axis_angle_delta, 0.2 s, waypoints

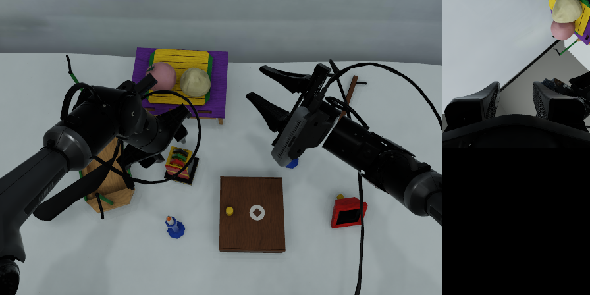R 472 -29 265, 56 83 -5, -58 35 -74, 41. L 412 127 134, 15 -22 -96, -63 73 -26, 45. Camera 163 18 791, 36 2 -93, 6 -100 0

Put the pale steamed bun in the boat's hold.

right position: 0.0 0.0 0.0; gripper: 4.2
left position: 1.7 -0.3 0.6; rotation: -0.44 0.35 0.83 12.8; gripper: 5.3
